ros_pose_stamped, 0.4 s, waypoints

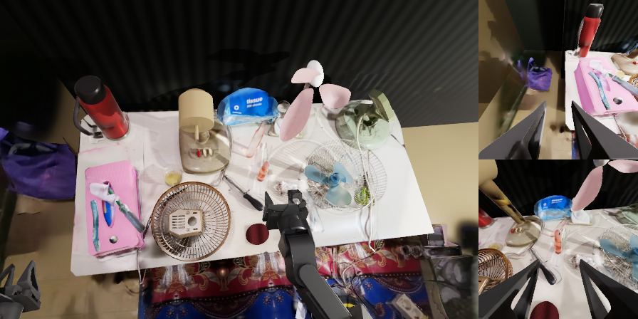R 566 -189 140, 88 8 -47, 3 -99 -10, 63. L 421 430 188, 88 8 -47, 10 -100 1, 41. Camera 363 -2 967, 35 -10 -93, -8 -99 8
right_pose: {position: {x: 0.5661, y: -0.1892, z: 0.1400}, orientation: {x: -0.858, y: 0.013, z: -0.511, w: 0.052}}
right_gripper: {position: 0.0633}
left_pose: {position: {x: 0.4205, y: 0.4296, z: 0.1877}, orientation: {x: -0.856, y: -0.044, z: -0.514, w: 0.023}}
left_gripper: {position: 0.0406}

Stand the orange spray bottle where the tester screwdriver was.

right_pose: {position: {x: 0.5460, y: -0.1923, z: 0.1525}, orientation: {x: -0.856, y: 0.012, z: -0.514, w: 0.055}}
right_gripper: {position: 0.0645}
left_pose: {position: {x: 0.4205, y: 0.4296, z: 0.1876}, orientation: {x: -0.856, y: -0.044, z: -0.514, w: 0.022}}
left_gripper: {position: 0.0419}
